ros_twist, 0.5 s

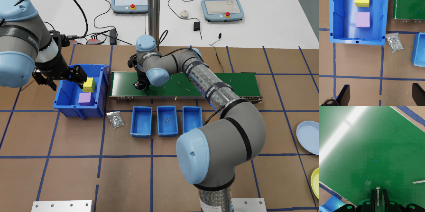R 644 23 13, 0 0 -100, 59 -81 0, 13. L 461 277 306, 1 -1 -100, 6 -100 1, 88. Camera 77 -17 915, 46 -3 -89, -1 -100 2

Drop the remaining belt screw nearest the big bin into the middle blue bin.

right_twist: {linear: {x: -0.009, y: -0.006, z: 0.043}, angular: {x: 0.00, y: 0.01, z: 0.00}}
right_gripper: {position: 0.000}
left_twist: {linear: {x: 0.000, y: 0.000, z: 0.000}, angular: {x: 0.00, y: 0.00, z: 0.00}}
left_gripper: {position: 0.088}
